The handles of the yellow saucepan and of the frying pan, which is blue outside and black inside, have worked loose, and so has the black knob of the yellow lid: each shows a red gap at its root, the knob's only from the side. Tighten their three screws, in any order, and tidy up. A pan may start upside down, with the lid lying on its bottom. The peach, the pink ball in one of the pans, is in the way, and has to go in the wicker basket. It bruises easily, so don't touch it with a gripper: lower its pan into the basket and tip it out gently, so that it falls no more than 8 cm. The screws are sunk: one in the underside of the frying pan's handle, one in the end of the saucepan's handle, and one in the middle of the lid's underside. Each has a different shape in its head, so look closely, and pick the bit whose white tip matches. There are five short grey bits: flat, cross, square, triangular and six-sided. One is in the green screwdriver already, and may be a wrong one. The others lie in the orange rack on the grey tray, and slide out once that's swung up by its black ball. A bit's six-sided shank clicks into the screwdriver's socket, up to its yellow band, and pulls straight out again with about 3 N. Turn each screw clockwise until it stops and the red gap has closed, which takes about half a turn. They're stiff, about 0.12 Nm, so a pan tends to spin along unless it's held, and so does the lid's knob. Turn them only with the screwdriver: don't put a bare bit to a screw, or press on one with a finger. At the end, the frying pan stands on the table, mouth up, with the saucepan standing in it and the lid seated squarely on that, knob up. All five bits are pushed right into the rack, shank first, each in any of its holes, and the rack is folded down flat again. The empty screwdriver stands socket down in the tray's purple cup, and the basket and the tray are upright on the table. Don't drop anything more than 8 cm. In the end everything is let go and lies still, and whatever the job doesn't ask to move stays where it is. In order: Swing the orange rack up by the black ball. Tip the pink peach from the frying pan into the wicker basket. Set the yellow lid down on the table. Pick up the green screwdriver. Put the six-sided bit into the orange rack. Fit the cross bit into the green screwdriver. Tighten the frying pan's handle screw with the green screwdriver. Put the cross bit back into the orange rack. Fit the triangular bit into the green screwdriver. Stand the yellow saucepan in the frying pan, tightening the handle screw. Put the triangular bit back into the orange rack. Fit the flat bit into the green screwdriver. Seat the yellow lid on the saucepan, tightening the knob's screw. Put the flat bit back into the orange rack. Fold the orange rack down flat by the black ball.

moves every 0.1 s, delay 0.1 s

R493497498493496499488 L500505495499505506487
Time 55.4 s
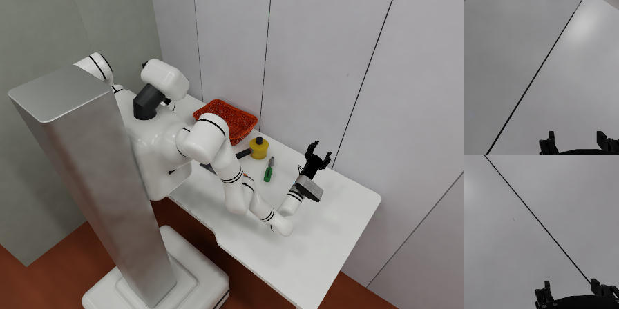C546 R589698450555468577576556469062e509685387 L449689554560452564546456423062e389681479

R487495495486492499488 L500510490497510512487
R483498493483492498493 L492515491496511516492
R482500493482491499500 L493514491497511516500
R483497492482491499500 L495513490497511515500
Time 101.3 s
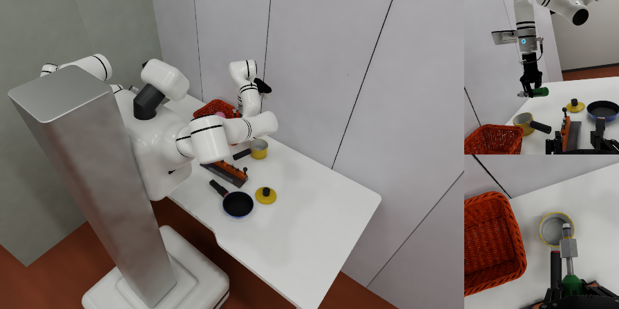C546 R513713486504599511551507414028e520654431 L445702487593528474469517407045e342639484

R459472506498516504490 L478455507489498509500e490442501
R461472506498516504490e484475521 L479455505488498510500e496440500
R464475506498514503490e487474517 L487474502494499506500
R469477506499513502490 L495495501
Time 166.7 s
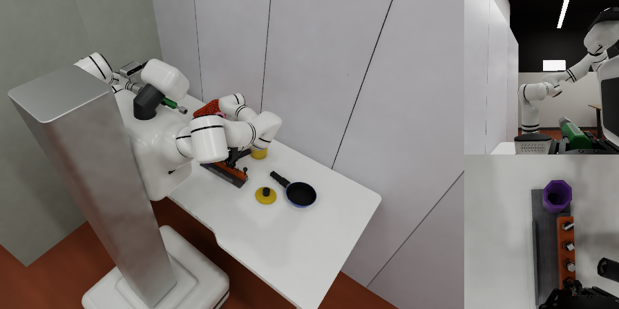C546 R504748469500600500560500580012e527657423 L441677491579489439439501421028e366651504

R500505499
R501503499
R501503500
R500503500
R500503499
R501503499
R501503500
R500503500
R500503499
R501503499
R501503500
R501503500
R501503499
R501503499
R501501500500500500517
R501500500500500500517
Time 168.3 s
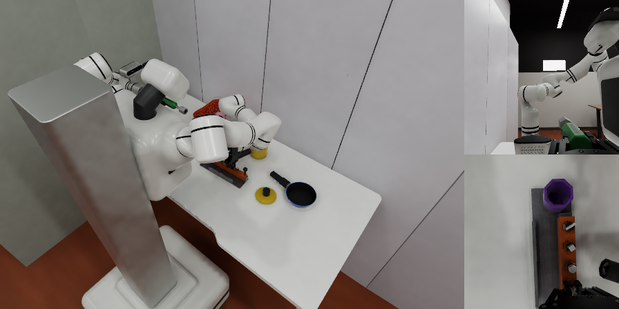C546 R504749469500600500560500580020e527657423 L441677491579489439439501421028e366651504

R500500499500500500513
hold
R507498495
R513496490
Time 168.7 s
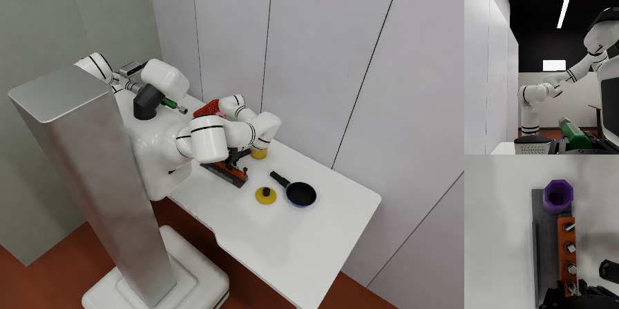C546 R504748469499600500559500581027e528657422 L441677491579489439439501421028e366651504

R516500489
R514504490
R508503494
R503501497
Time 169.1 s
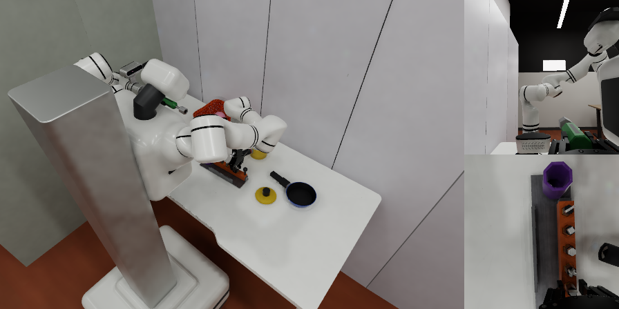C546 R509749465500600500560500580027e531657419 L441677491579489439439501421028e366651504

hold
hold
R501500500500500500474
R501500500500500500474
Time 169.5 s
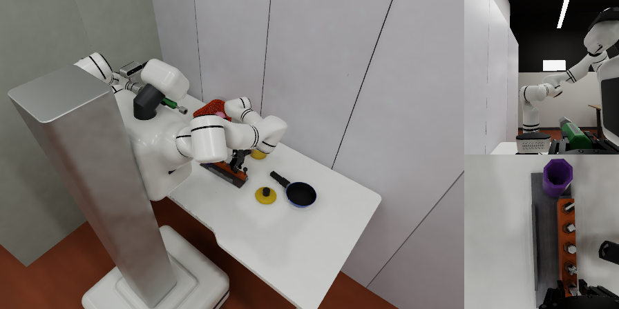C546 R509749465500600500560500580015e531657418 L441677491579489439439501421028e366651504

R501500500500500500486
R501500500500500500490
R501500500500500500490
R501500500500500500490
R500489501
R500478502
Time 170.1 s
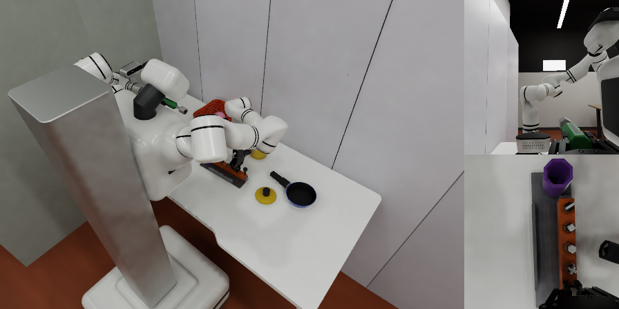C546 R509747465499600500560501580012e532656419 L441677491579489439439501421028e366651504

R501463503
R500453502
R496454502504500504490
R492459502507500508490
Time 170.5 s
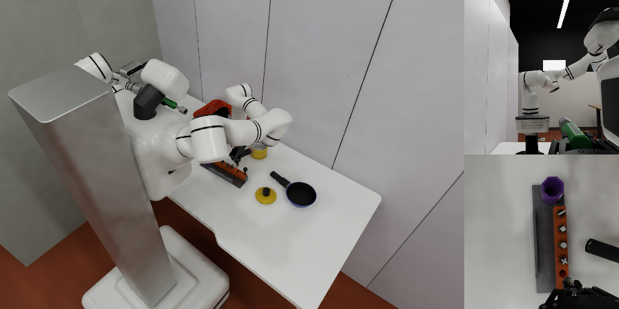C546 R508730466497600502559500581012e536651418 L441677491579489439439501421028e366651504

R491470499508501511490e515502475
R488478498510501513490e513510469
R486483496510500514490
R486482498510500515490
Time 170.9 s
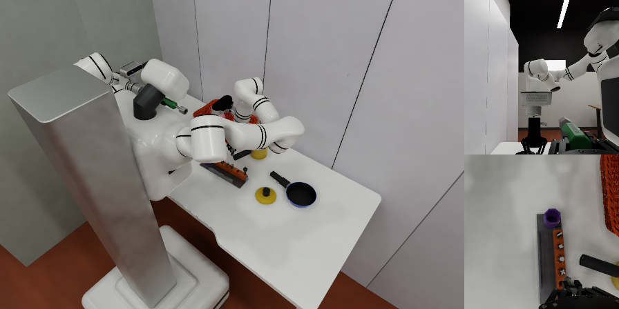C546 R502719466479596517559499581012e541652407 L441677491579489439439501421028e366651504

R486481498510501515490
R486482498510501515490
R486482498510501515490
R485481498510501515490
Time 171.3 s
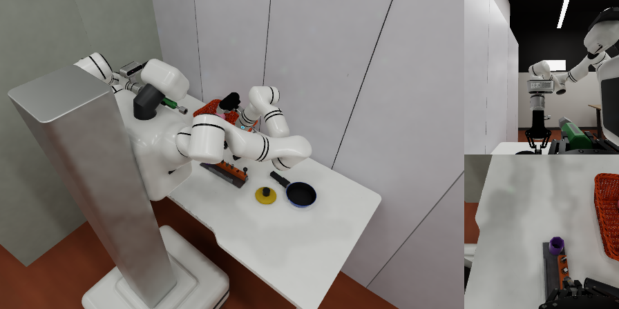C546 R497711467459585532559499580012e543656393 L441677491579489439439501421028e366651504

R485481498510501515490
R485481499510501515490
R484481499510501515490
R482480499510500516490
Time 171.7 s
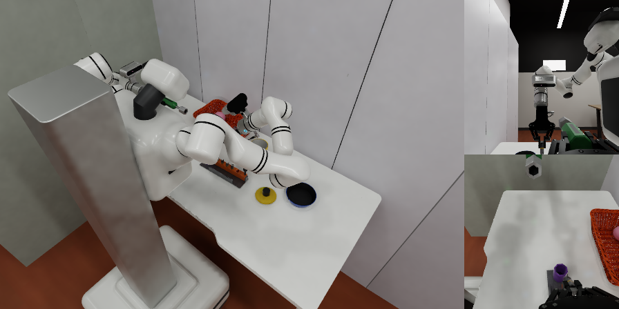C546 R491702467443569544560499580012e539662382 L441677491579489439439501421028e366651504

R482479499510500516490
R483479500510501516490
R483479500510501516490e476522487
R484479500510501516490e475521491
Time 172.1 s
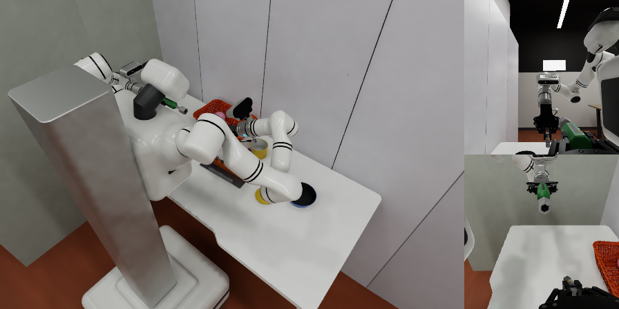C546 R484693467429545554560499580012e531670374 L441677491579489439439501421028e366651504

R483479500510500516490
R483479500510500516490
R483478501511500516490
R484477500511500516490
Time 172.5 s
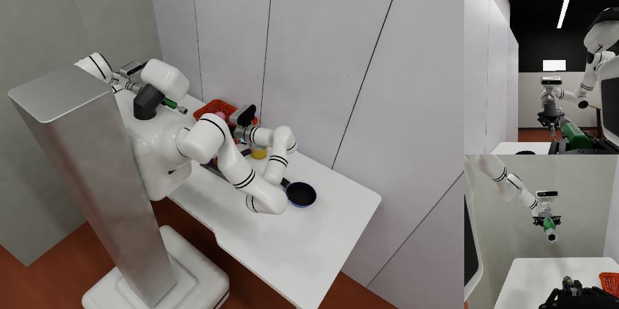C546 R478685467422523558560499580012e523677372 L441677491579489439439501421028e366651504

R485477500510500516490
R485477500510500516490
R490486501506500510490
R495494500502500504490
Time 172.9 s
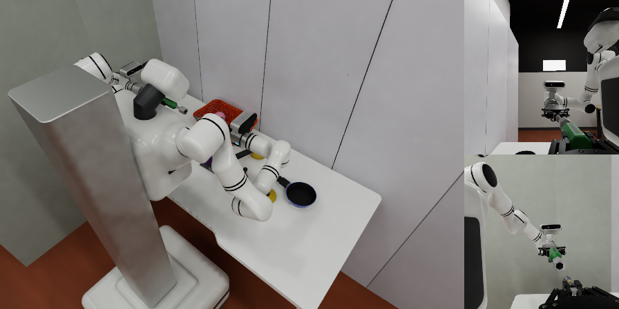C546 R473678467420501560560500580012e515681372 L441677491579489439439501421028e366651504

R499498500
R499498500
R499498500
R499498500
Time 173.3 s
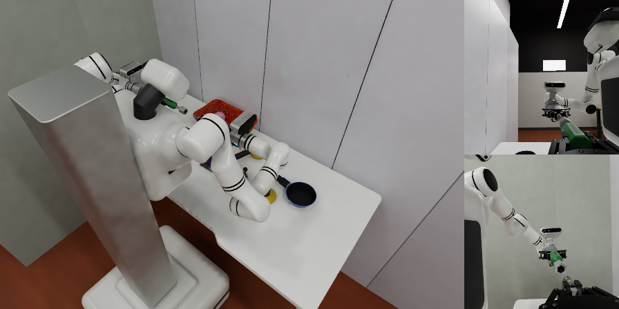C546 R473678467420501560560500580012e513682372 L441677491579489439439501421028e366651504

hold
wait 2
R488500507501500501490
R479500513501500502490
R478500513501499503490
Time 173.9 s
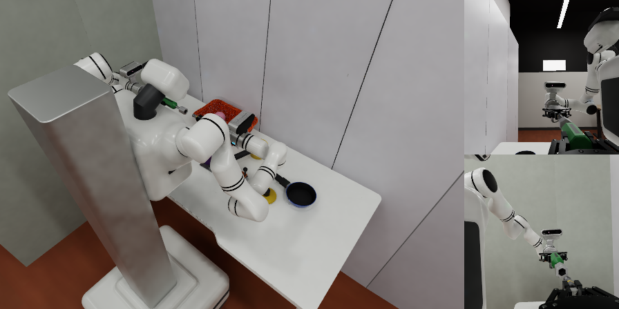C546 R468677469420499560560500580012e512683373 L441677491579489439439501421028e366651504

R483500511
R491500506
R497499502e503499499
hold
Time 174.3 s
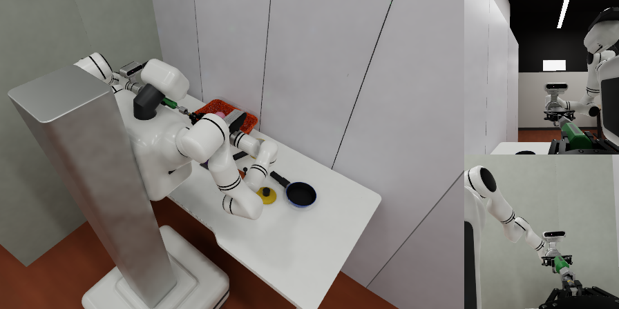C546 R464677472420496560560501580012e509684375 L441677491579489439439501421028e366651504

hold
R497501503
R493500506
R494500504
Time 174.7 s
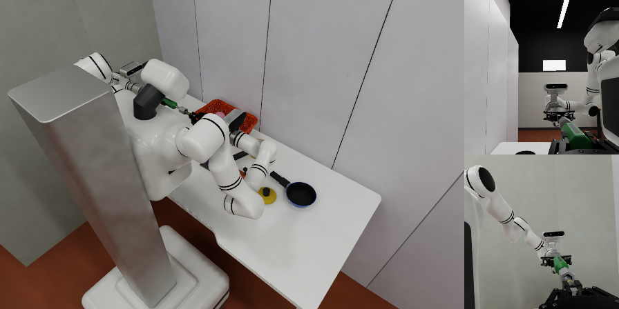C546 R463678473420497560560501580012e510684375 L440677491579489439439501421028e366651504

R494499504
R494500504e507497499
R493500504e508497499
R495500504
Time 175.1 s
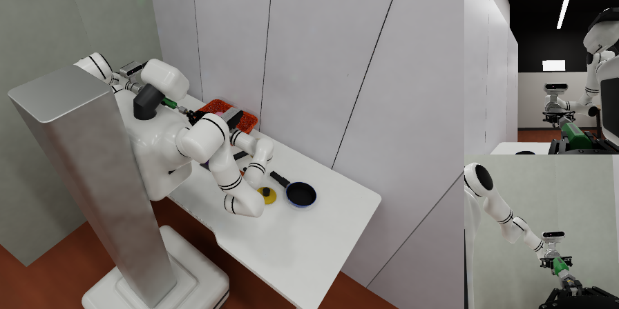C546 R461677475420497560560501580012e510684376 L440677491579489439439501421028e366651504

R494500504
R494500504
R495500503
R496499501e506498499
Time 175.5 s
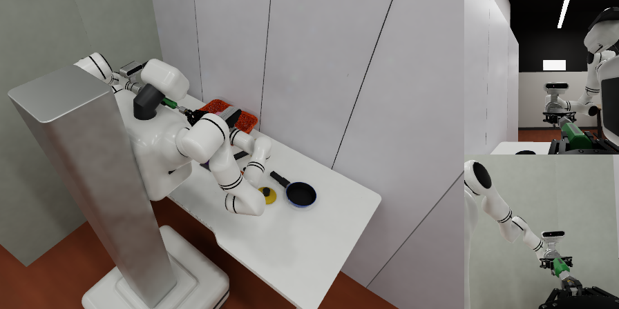C546 R460678477420497560560501580012e511683377 L440677492579490439439501421028e366651504

R497499500e506497498
R497499499 L501499498
R497499499 L501499498
R497499499 L501499498
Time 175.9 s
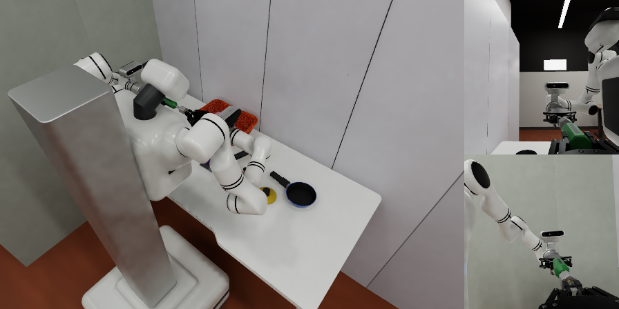C546 R460678477420497560560501580012e512683376 L440677492579490440439501420028e366651504

R497499499 L501499498
R497499499 L501499498
R497499500 L501499498
R497499500 L501499498
R497499499 L501500498
R497499499 L501500498
R497499499 L501499498
R497499499 L501499498
R497499499 L501499498
R497499499501499500530 L501500498
R497499499501499500530 L501500498
R498500500500500500523
R500501501500500500505
hold
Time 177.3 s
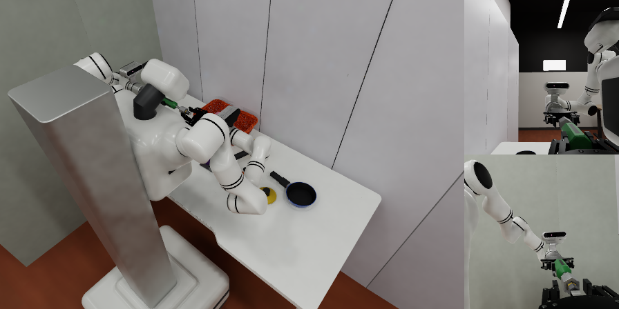C546 R459677477420497559559500580040e512683377 L441677491579489439439501421028e366651504

hold
hold
R512501492500500499506
R525503484500499497506
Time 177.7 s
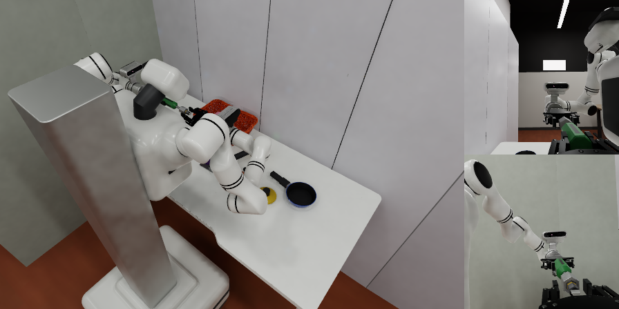C546 R462677475419497559559499581044e514682376 L441677491579489439439501421028e366651504

R530507482499499496500
R524513490499496490500
R519518498499494484500
R517519504499493482500
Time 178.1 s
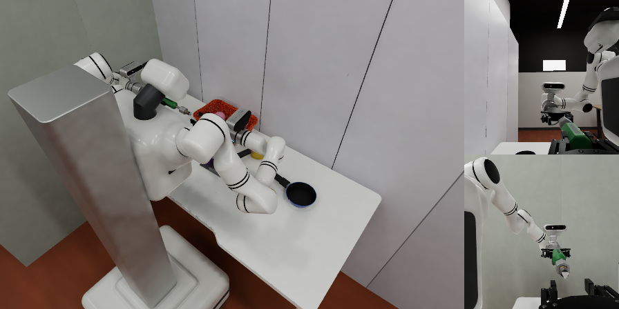C546 R470682471417508555555493584045e522678377 L441677491579489439439501421028e366651504

R516520505499492482500
R515519506500492482500
R515518506500492481500
R515519505500492481500
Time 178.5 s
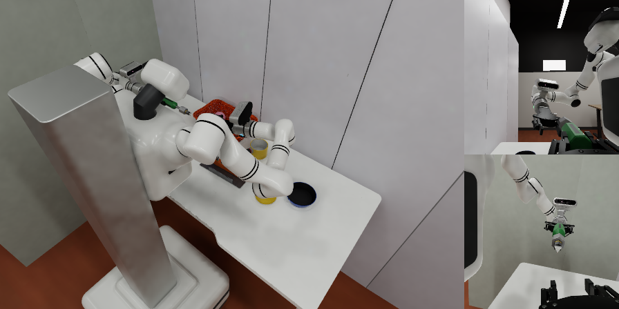C546 R476689473416529545542482589045e532671386 L441677491579489439439501421028e366651504

R516519505500493482500
R516519505499493482500
R516518506499492482500
R516518506500492482500
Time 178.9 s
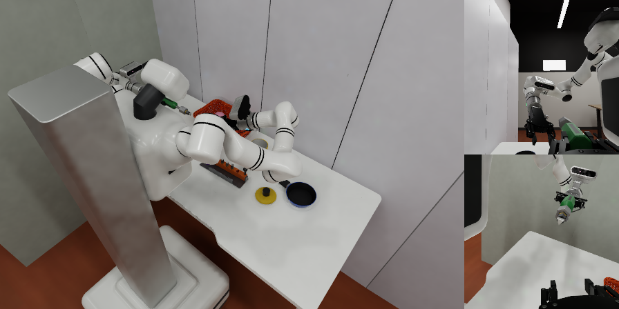C546 R482697475422551536526474593045e538663394 L441677491579489439439501421028e366651504

R516518506500493482500
R516518506499493482500
R517518506499493482500
R517517506500492481500
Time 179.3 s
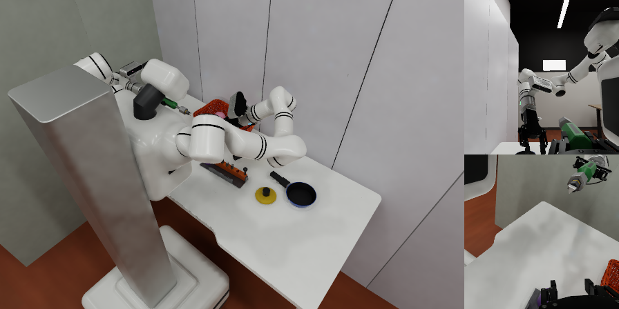C546 R488705478434569528509470595045e540656403 L441677491579489439439501421028e366651504

R517517506500492481500
R517517507500493482500
R517517507500493483500
R516517507500493483500
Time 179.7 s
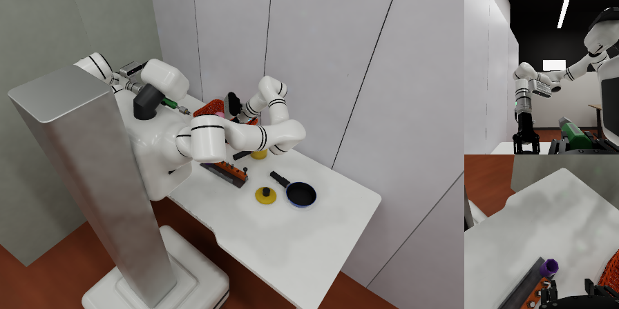C546 R496714480454586520488471595045e540650412 L441677491579489439439501421028e366651504

R515516507500492482500
R514516507500492482500
R514516508500493483500e489497519
R514516508500493483500
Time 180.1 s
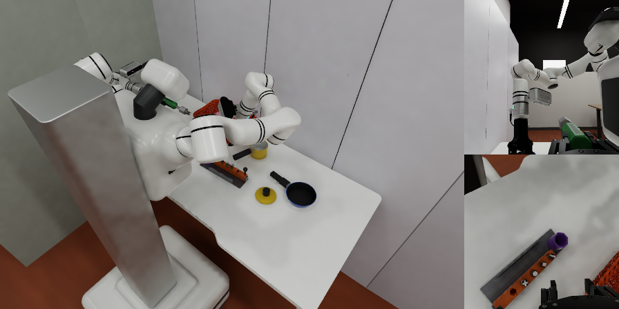C546 R501720482472595517473476593045e537647418 L441677491579489439439501421028e366651504

R514517506499493483500
R514516507499492483500
R514516508500492482500
R507509505500496490500
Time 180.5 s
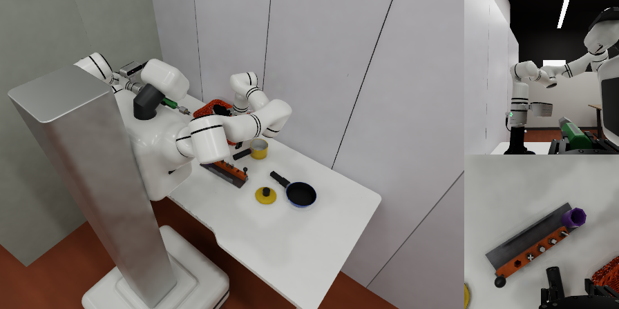C546 R508728484496599513458486590045e532646425 L441677491579489439439501421028e366651504

R505507504500496492500
R510510505500496489500
R508510505500496489500
R504505504500497494500
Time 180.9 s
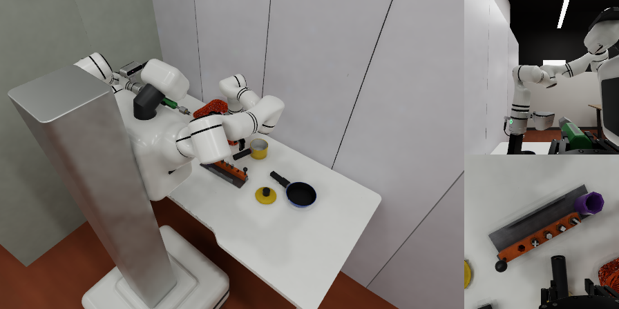C546 R511732486509599513452493587045e528646429 L441677491579489439439501421028e366651504

R503504503500498496500
R506505503500498495500
R505506502500498494500
R505505503500498494500
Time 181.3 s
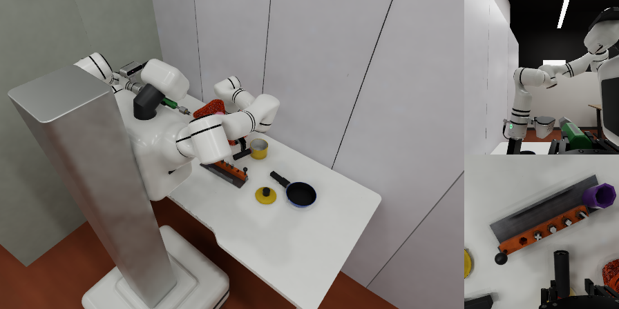C546 R513734486515598513449496586045e526647431 L441677491579489439439501421028e366651504

R504505503500497494500
R505505503500497494500
R502503502500499497500
hold
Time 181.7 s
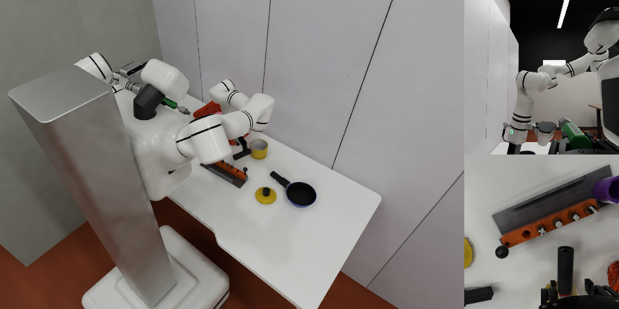C546 R514736487521597513446500584045e524647432 L441677491579489439439501421028e366651504

hold
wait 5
R504514503
R508528506
R506528503
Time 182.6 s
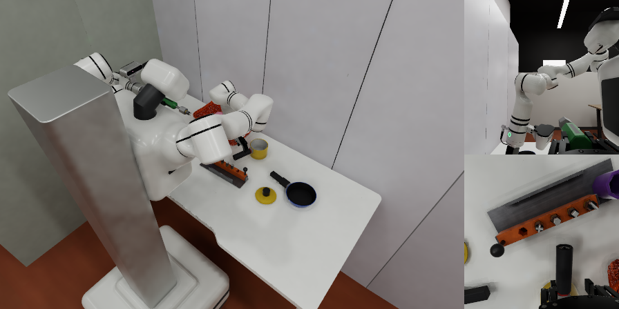C546 R517742489522597514446500584045e521650433 L441677491579489439439501421028e366651504

R503523502
R503523502
R502514500500500500460
R499505498500500500460
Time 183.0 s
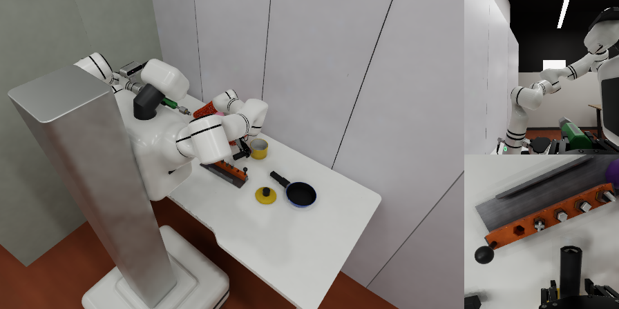C546 R518749490522597514446500584032e519652433 L441677491579489439439501421028e366651504

R500501499500500500469
R500501499500500500475
R500501499500500500475
R500501499500500500475
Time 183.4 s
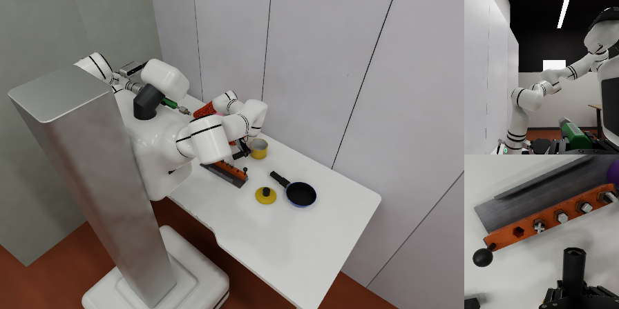C546 R518749490522596514446500584026e520652432 L441677491579489439439501421028e366651504

R500478499
R500456499
R505466503
R506488503
